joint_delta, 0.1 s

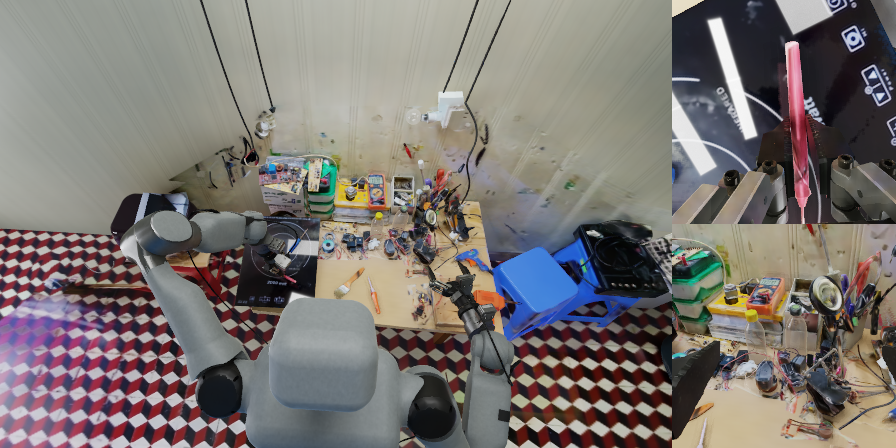R joints -100 63 73 132 41 -31 -26, 421 -334 325, 93 26 -27, 26 -97 -4, 100. L joints 122 57 -52 -94 -47 -6 42, 433 208 123, -8 -21 -97, -91 40 -1, 10. Camera -89 -25 1337, 53 4 -85, 7 -100 0

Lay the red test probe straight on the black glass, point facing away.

L519569474532594398522496
